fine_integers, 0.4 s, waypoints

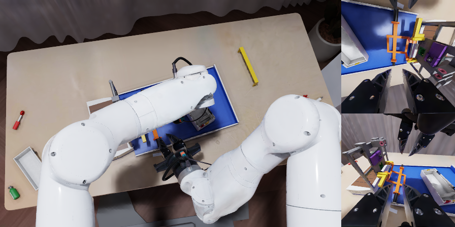R 379 3 117, 80 36 -48, 36 -93 -10, 20. L 508 16 154, 29 38 -88, -24 92 32, 22. Camera 172 15 999, 31 -4 -95, -14 -99 0
37890,285,11687,-24614,-3832,-14232,2038,50766,1614,15418,-2626,27439,5192,2182

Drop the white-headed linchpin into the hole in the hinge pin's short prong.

38298,-5020,11025,-22732,-4970,-15469,1976,48525,4120,20688,-4697,26156,5519,2174
